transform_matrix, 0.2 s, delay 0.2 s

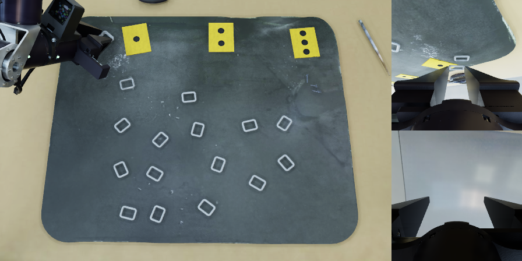R 233 -359 174, 98 -19 2, 19 97 -12, 88. L 416 159 32, 53 -49 -69, 68 74 1, 24. Camera -7 -5 706, 35 0 -94, -1 -100 -1
right matrix: -0.001 0.189 0.982 0.233 -0.127 0.974 -0.188 -0.359 -0.992 -0.125 0.023 0.174; gripper: 0.088
left matrix: -0.506 0.677 0.535 0.416 0.470 0.736 -0.487 0.159 -0.723 0.006 -0.691 0.032; gripper: 0.024

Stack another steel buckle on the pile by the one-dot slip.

left matrix: -0.511 0.681 0.525 0.426 0.476 0.732 -0.487 0.164 -0.716 0.001 -0.698 0.020; gripper: 0.038
